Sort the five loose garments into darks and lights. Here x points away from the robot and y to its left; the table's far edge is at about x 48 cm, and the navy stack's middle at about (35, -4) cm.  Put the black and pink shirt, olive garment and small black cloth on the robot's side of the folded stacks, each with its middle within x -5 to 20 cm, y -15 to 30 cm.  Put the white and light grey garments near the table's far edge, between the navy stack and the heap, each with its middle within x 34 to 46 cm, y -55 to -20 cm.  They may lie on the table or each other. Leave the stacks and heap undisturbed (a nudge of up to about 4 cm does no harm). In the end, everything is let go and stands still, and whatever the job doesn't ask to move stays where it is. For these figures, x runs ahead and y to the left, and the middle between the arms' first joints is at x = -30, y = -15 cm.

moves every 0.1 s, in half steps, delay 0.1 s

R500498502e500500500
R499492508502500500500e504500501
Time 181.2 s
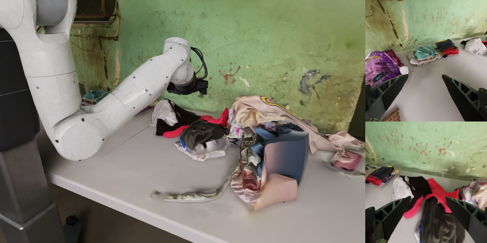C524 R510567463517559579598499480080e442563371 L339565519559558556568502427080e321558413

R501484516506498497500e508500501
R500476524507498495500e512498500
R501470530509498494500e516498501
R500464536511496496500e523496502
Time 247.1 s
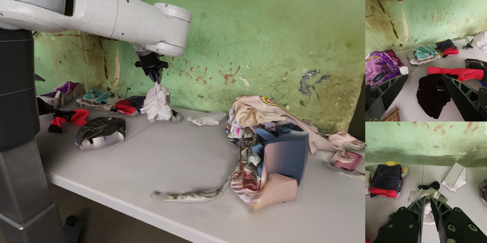C524 R476566503522588543592497460010e494508405 L339565519559558556568502427080e321558413

R508466509e506478501
R506476509e504480501
R508480509
R506480509
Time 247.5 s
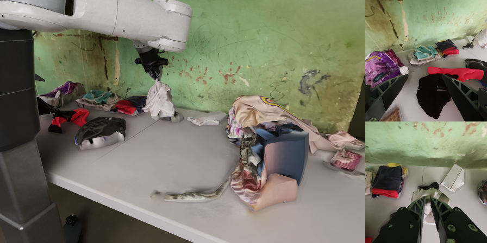C524 R476563503522587543592497460009e495506406 L339565519559558556568502427080e321558413

R505482507
R505484507
R503488506
R503492504
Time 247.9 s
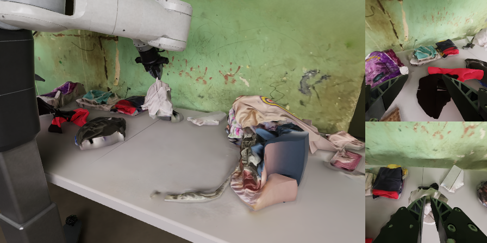C524 R476562504522587544591497460009e495505405 L339565519559558556568502427080e321558413

R503494504
hold
hold
hold
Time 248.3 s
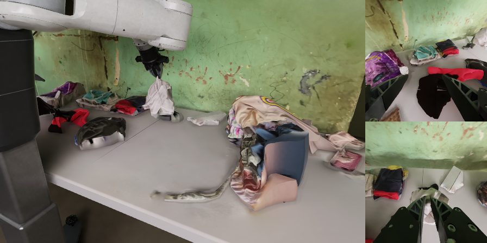C524 R477561504522586545591497460009e495505405 L339565519559558556568502427080e321558413

hold
hold
hold
hold
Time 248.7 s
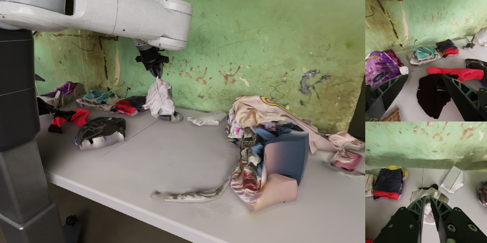C524 R477561504522586545591497459009e495505405 L339565519559558556568502427080e321558413

hold
hold
hold
hold
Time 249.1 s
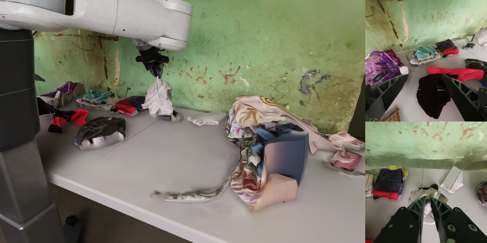C524 R477561504522586545591497459009e495505405 L339565519559558556568502427080e321558413

hold
hold
hold
hold
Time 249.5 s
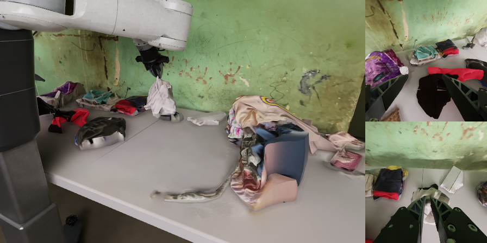C524 R477561504522586545591497459009e495505405 L339565519559558556568502427080e321558413

hold
hold
hold
hold
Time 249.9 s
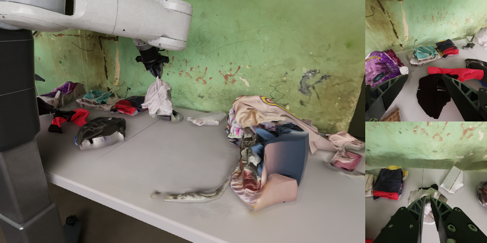C524 R477561504522586545591497459009e495505405 L339565519559558556568502427080e321558413

hold
hold
hold
hold
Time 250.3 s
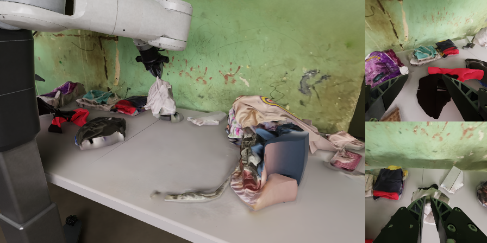C524 R477561504522586545591497459009e495505405 L339565519559558556568502427080e321558413

hold
hold
hold
hold
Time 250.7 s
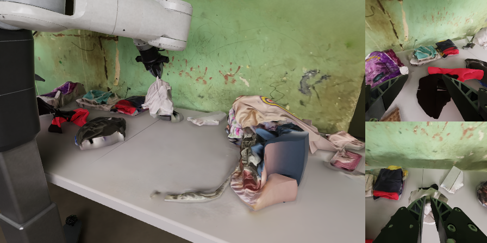C524 R477561504522586545591497459009e495505405 L339565519559558556568502427080e321558413

hold
hold
hold
hold
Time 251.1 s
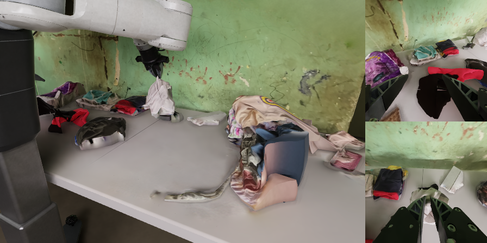C524 R477561504522586545591497459009e495505405 L339565519559558556568502427080e321558413

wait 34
R520498497
R540496495500502500491
R572494492502506500491
R586492492504506499491
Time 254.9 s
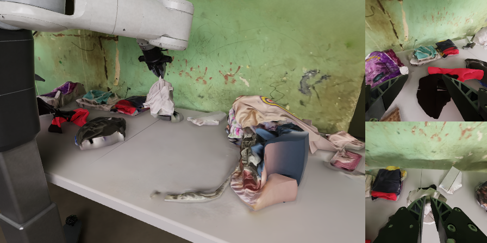C524 R481560504522586545592498460009e496505403 L339565519559558556568502427080e321558413

R594494492504508497491
R592494495504508497491
R589496501504508499491
R590498505504508499491
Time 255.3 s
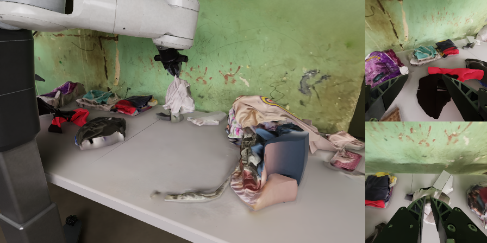C524 R499559504525585547590498456009e499504398 L339565519559558556568502427080e321558413

R587502514504506497491
R585502522
R578506531502504498491
R572510541
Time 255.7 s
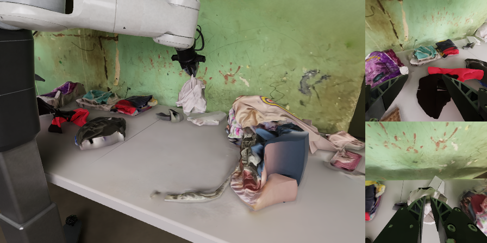C524 R517559508527583548589498454009e499503400 L339565519559558556568502427080e321558413

R564520542502504500491e474486553
R562522542502506500491e469486558
R546534533
R522550523
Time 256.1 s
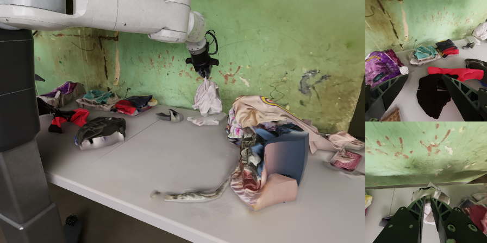C524 R531564515529582549587499451009e494502409 L339565519559558556568502427080e321558413

R504566510
R498566500
R496558499
R497552496
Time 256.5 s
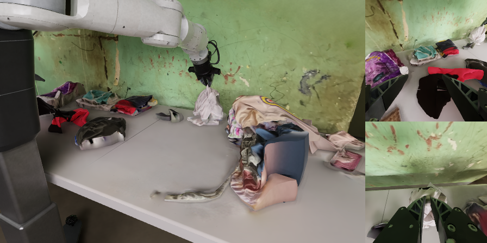C524 R533575518529582549587498451009e489505414 L339565519559558556568502427080e321558413

R497532496500500498535
R497516496500498498535
R500506498500498500525
R503504495498500500507
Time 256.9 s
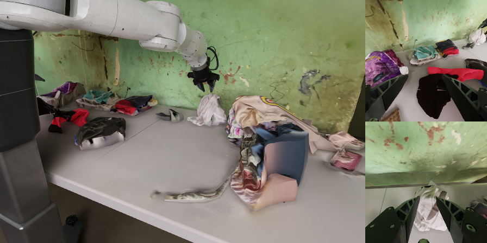C524 R532579518529582549587498451039e488507415 L339565519559558556568502427080e321558413

R503504495
hold
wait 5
R497480496
R494458491
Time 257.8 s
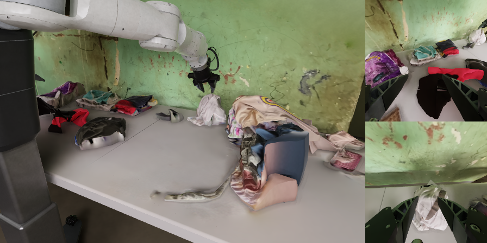C524 R532580517529583548587497451043e489507414 L339565519559558556568502427080e321558413

R490426488
R486410480
R463436476505506505532
R442472471506512511532
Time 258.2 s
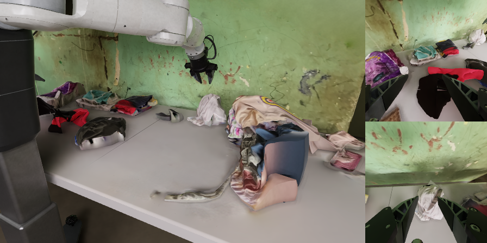C524 R528567514529583548587498450050e494503408 L339565519559558556568502427080e321558413

R417518465503514516518
R404540461503516518500
R394554463503516518500
R397556465501518518500
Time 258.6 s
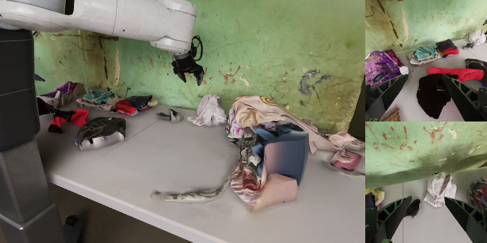C524 R510569508526584548580509440075e497507401 L339565519559558556568502427080e321558413

R401564478498510514500
R407568491497504509500
R425558499
R442546504
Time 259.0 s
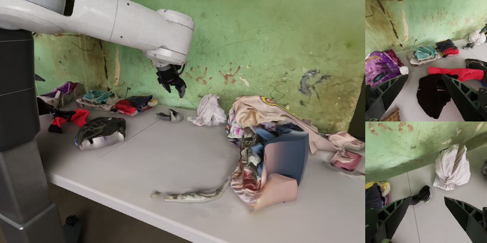C524 R493581504523586546574515434075e496513400 L339565519559558556568502427080e321558413

R470524503
R488510500
hold
hold
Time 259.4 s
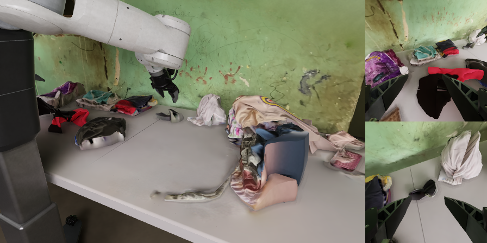C524 R487585505522586545574515435075e493516402 L339565519559558556568502427080e321558413

R507516507500506502500
R512530512501510506500
R518552521504518511500
R523568531506524513500
R518570523504522513500
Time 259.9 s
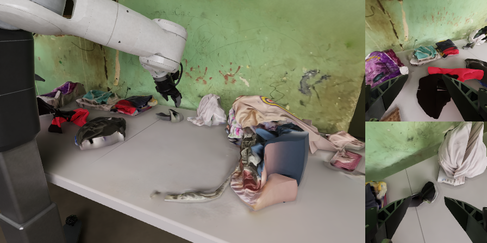C524 R491593508523586545566520428075e491519405 L339565519559558556568502427080e321558413

R510560521504518511500
R505548515501510506500
R500542510
R497538507
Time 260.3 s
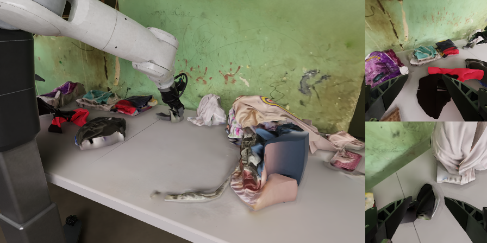C524 R494604512523587545556526422075e485523410 L339565519559558556568502427080e321558413

R498540502
R496524501500500502460
R496508501500500502460
R498500500500500500460
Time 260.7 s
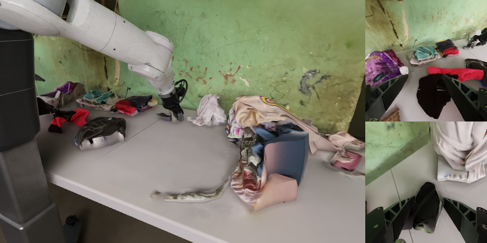C524 R494610513522587544556526422056e482525411 L339565519559558556568502427080e321558413

R498500500500500500460
R498500500500500500460
R498500500500500500460
R498486500
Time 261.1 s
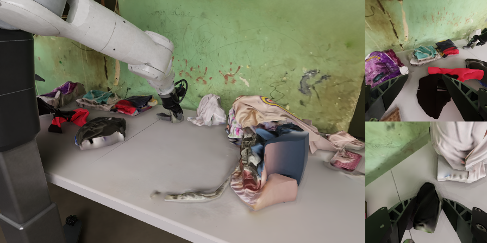C524 R494610513522587545556526421052e482525411 L339565519559558556568502427080e321558413

R498474500
R500452498
R501438494502500500460
R503428493502500500460
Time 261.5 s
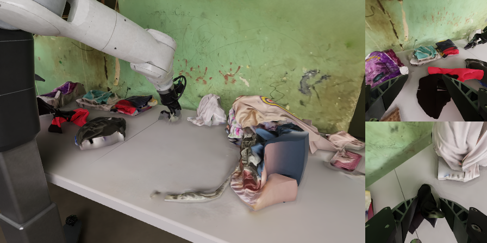C524 R492604512522587544557525422044e485524410 L339565519559558556568502427080e321558413

R505426491502500500460
R503430493
R503440493e515492483
R506464497e507500491
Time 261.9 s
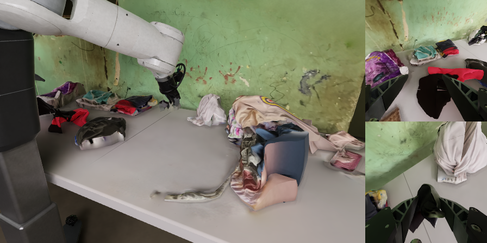C524 R492591510522587544557526422044e489520406 L339565519559558556568502427080e321558413

R502492498
R501504496
hold
hold
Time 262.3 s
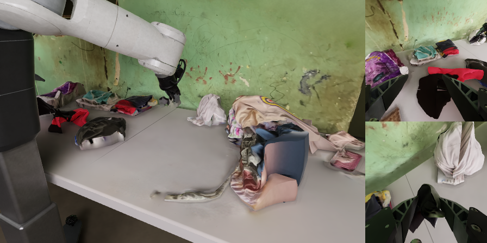C524 R492588510522587545557526422044e490520405 L339565519559558556568502427080e321558413

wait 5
R484496499498498500490
R465492498496494503490
R431484501497490505490
R411478501496486503490
R397476503497482505490
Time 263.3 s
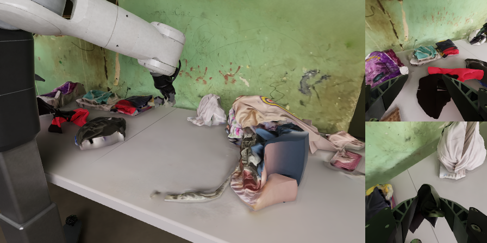C524 R484586508519588543560524424044e490520406 L339565519559558556568502427080e321558413

R399478501495482505490
R396480499494482503490
R393478502496482503490
R391482504495480505490
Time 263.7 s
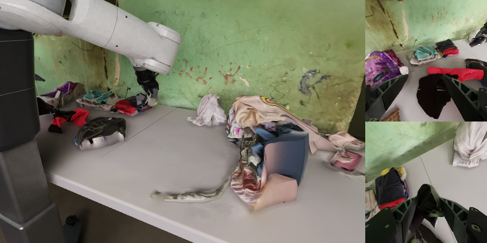C524 R464582508512590541568523430044e486520410 L339565519559558556568502427080e321558413

R393484506495480505490
R394488508496486503490
R392492510498490502490
R389498515498494502490
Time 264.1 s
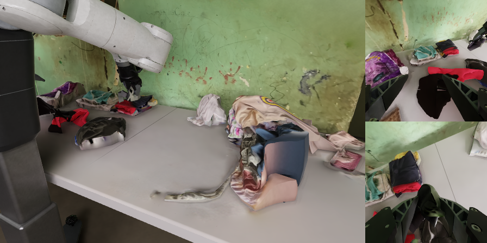C524 R443580509506592539574522437044e480520417 L339565519559558556568502427080e321558413

R394504518
R392510522e437490549
R395516524e431488548
R407528526
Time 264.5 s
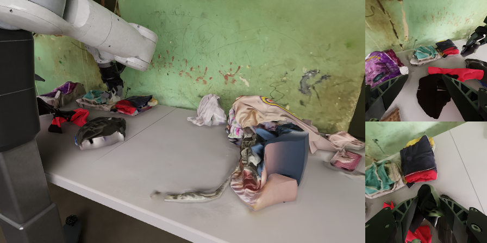C524 R423582512505592538574522437044e468521426 L339565519559558556568502427080e321558413

R415546523
R443572510
R466586504
R486582498
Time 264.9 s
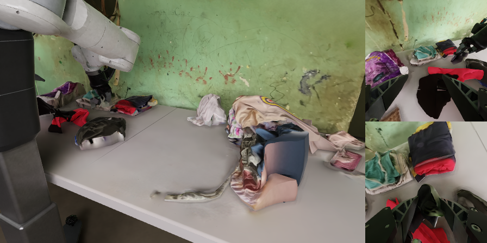C524 R410593516504592539575523438044e456523431 L339565519559558556568502427080e321558413

R489570496
R491556497
R495548495
R495526497500500500520
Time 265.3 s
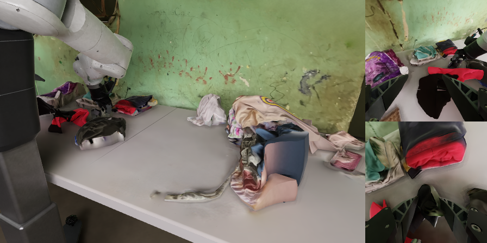C524 R409606516504592539575523438044e451527430 L339565519559558556568502427080e321558413

R497510496500500500520
R498504498500500500516
hold
hold
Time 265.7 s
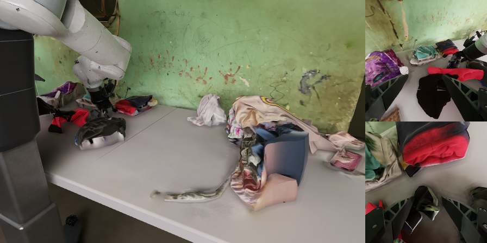C524 R409608516504592539575523438063e450528430 L339565519559558556568502427080e321558413

hold
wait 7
R500480500
R500460498
R502422500
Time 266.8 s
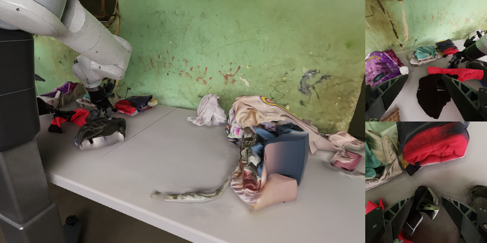C524 R408606515504592538575522438063e451527430 L339565519559558556568502427080e321558413

R504396499
R504380501
R506376501
R504380501
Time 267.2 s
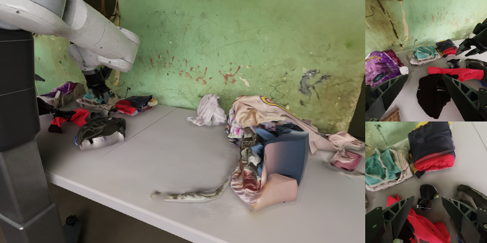C524 R408587513504593537575522438063e456522431 L339565519559558556568502427080e321558413

R504384501
R504408501
R505430503e518442513
R503464504e514454510
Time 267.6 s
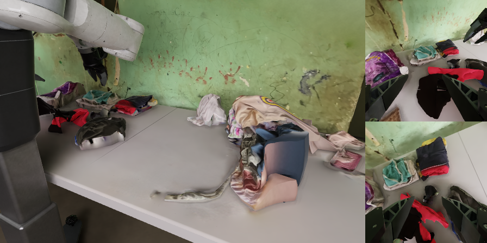C524 R407567512504593537575522438063e460514433 L339565519559558556568502427080e321558413

R510478510
R505494503
R504498501
R502498502
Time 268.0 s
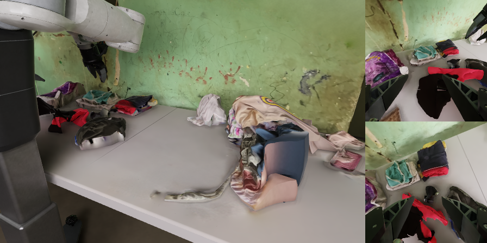C524 R408564513504592539575523438063e461509434 L339565519559558556568502427080e321558413

R502496502
hold
hold
hold
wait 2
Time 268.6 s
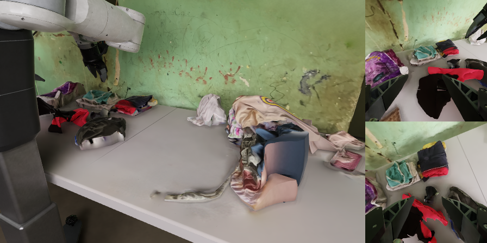C524 R408564513504592539575523438063e461509434 L339565519559558556568502427080e321558413

hold
hold
hold
hold
